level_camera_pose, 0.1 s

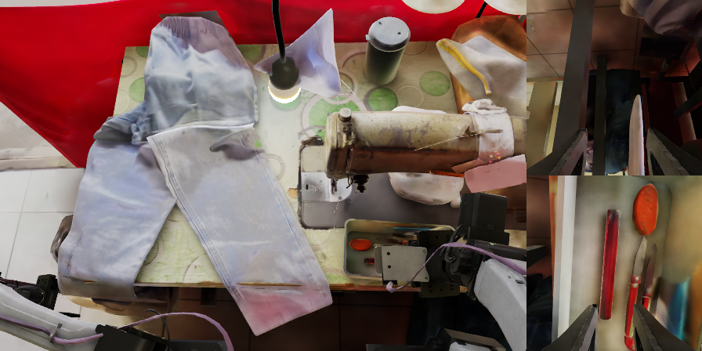R 204 806 175, -29 92 26, -2 -28 96, 22. L -488 1036 135, 64 77 -5, 9 -1 100, 39. Camera 859, -6 92 39, 100 6 0
R551702294471592526498472596022 L378759284564577495509499600039

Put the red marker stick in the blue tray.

R550695292469591526499473596023 L372751283560580497504501600040
